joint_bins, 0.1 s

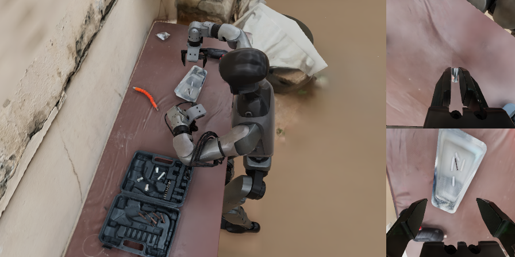R joints -72 -83 73 45 23 -32 82, 256 -341 124, -2 17 -99, 100 5 -1, 81. L joints -79 30 -75 5 -11 14 -75, 193 -40 57, -40 -30 -86, -61 79 0, 12. Camera 73 674 1119, 10 -55 -83, -98 -19 1

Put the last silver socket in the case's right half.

128 128 128 128 128 128 128 254 128 128 128 127 128 129 128 0
